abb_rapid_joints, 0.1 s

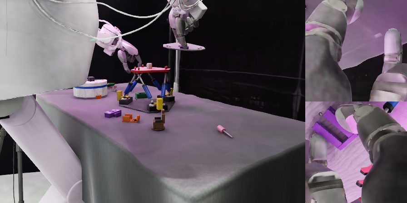R joints 100 -55 -5 103 -128 20 16, 497 -132 250, 35 -11 -93, -66 -73 -16, 21, tips -48 -83 194, -47 -112 194, -27 -78 95, -8 -80 90, 11 -87 79. L joints 64 -61 21 88 -116 18 -5, 530 291 117, 11 0 -99, 99 -1 11, 33, tips -51 74 194, -50 117 194, -30 81 94, -8 84 90, 10 90 79. Camera -225 -891 267, 58 78 -22, 80 -60 0
T_ROB_R: MoveAbsJ [100.3,-55.0,-5.0,103.4,-128.4,19.8,16.2], vmax, fine, tool0;
T_ROB_R: g_MoveTo 20.7;
T_ROB_R: Set_thumb [-47.9,-82.8,193.9];
T_ROB_R: Set_index [-46.7,-111.8,194.3];
T_ROB_R: Set_middle [-26.8,-78.5,95.3];
T_ROB_R: Set_ring [-7.6,-80.5,89.6];
T_ROB_R: Set_little [11.1,-87.3,79.4];
T_ROB_L: MoveAbsJ [64.0,-61.2,20.5,88.2,-116.2,18.2,-4.6], vmax, fine, tool0;
T_ROB_L: g_MoveTo 32.9;
T_ROB_L: Set_thumb [-51.5,73.7,194.1];
T_ROB_L: Set_index [-50.1,116.5,194.1];
T_ROB_L: Set_middle [-29.5,81.1,93.9];
T_ROB_L: Set_ring [-7.7,83.8,90.0];
T_ROB_L: Set_little [9.9,89.6,79.0];

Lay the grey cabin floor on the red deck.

T_ROB_R: MoveAbsJ [100.2,-54.9,-5.0,103.1,-128.0,19.7,16.4], vmax, fine, tool0;
T_ROB_R: g_MoveTo 0.0;
T_ROB_R: Set_thumb [-48.3,-82.1,194.2];
T_ROB_R: Set_index [-46.8,-112.0,194.3];
T_ROB_L: g_MoveTo 35.3;
T_ROB_L: Set_thumb [-51.2,74.2,193.9];
T_ROB_L: Set_index [-49.8,115.8,193.9];
